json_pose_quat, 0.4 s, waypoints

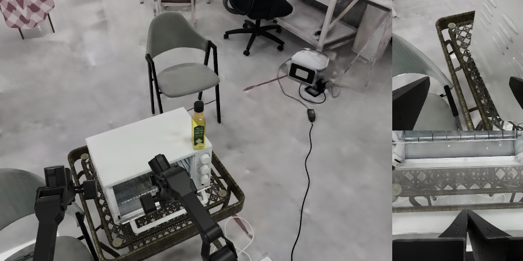R 267 -106 238, 35 11 -93, 29 -96 0, 0. L 354 214 268, 75 -1 -66, -1 -100 0, 86. Camera -402 -99 1215, 71 -12 -69, -16 -99 0
{"right": {"position": [0.267, -0.106, 0.238], "rotation": [0.027, -0.972, -0.143, -0.185], "gripper": 0.000}, "left": {"position": [0.354, 0.214, 0.268], "rotation": [0.002, 0.911, -0.004, 0.412], "gripper": 0.086}}

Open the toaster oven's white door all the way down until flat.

{"right": {"position": [0.225, -0.120, 0.190], "rotation": [0.029, -0.973, -0.144, -0.178]}}
